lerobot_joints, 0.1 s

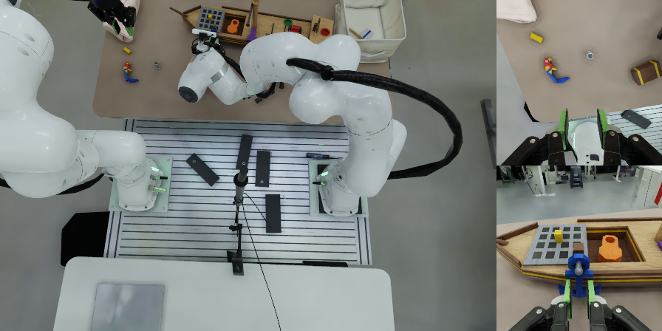R joints 59 33 2 -102 -87 119 131, 507 123 59, 92 -14 -37, -16 -99 0, 20. L joints 1 -30 -4 -133 -2 101 8, 388 380 252, 0 0 -100, -17 -99 0, 38. Camera -240 -26 1003, 25 0 -97, 3 -100 1
{"right_j1.pos": 59.2, "right_j2.pos": 33.2, "right_j3.pos": 2.0, "right_j4.pos": -102.0, "right_j5.pos": -86.6, "right_j6.pos": 118.8, "right_j7.pos": 131.4, "right_grip.pos": 23, "left_j1.pos": 1.3, "left_j2.pos": -30.3, "left_j3.pos": -4.2, "left_j4.pos": -132.7, "left_j5.pos": -2.4, "left_j6.pos": 101.3, "left_j7.pos": 7.8, "left_grip.pos": 44}

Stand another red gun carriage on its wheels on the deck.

{"right_j1.pos": 59.3, "right_j2.pos": 33.1, "right_j3.pos": 2.0, "right_j4.pos": -102.2, "right_j5.pos": -86.5, "right_j6.pos": 118.7, "right_j7.pos": 131.4, "right_grip.pos": 70, "left_j1.pos": 1.3, "left_j2.pos": -30.3, "left_j3.pos": -4.2, "left_j4.pos": -132.7, "left_j5.pos": -2.4, "left_j6.pos": 101.3, "left_j7.pos": 7.8, "left_grip.pos": 44}
